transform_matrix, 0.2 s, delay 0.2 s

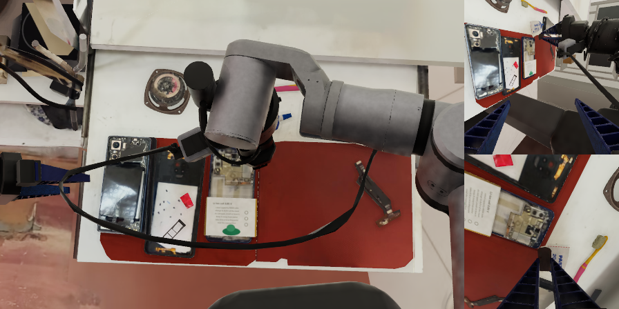R 388 -32 58, 0 0 -100, 96 27 0, 18. L 315 227 193, 0 -87 -49, -1 -49 87, 95. Camera 154 19 1080, 20 -2 -98, -9 -100 0
right matrix: -0.271 0.962 -0.001 0.388 0.962 0.271 0.003 -0.032 0.004 0.000 -1.000 0.058; gripper: 0.018
left matrix: 1.000 -0.006 0.005 0.315 0.001 -0.493 -0.870 0.227 0.008 0.870 -0.493 0.193; gripper: 0.095

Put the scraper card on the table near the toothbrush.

right matrix: -0.256 0.967 -0.002 0.419 0.967 0.256 -0.005 0.002 -0.005 -0.003 -1.000 0.043; gripper: 0.012
left matrix: 1.000 -0.007 0.003 0.315 -0.001 -0.493 -0.870 0.227 0.008 0.870 -0.493 0.193
